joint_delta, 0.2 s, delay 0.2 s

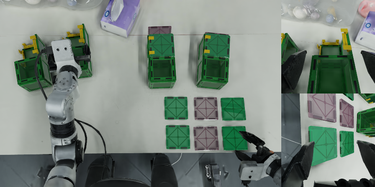R joints -27 -96 80 36 -16 -70 -34, 182 -312 50, 58 53 -62, 72 4 70, 68. L joints -46 14 13 -5 -18 69 20, 435 199 114, 87 16 -47, 18 -98 -1, 85. Camera 123 -20 860, 24 1 -97, 4 -100 0

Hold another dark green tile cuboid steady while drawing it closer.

R517434504513456433454501 L498500501498496505499501
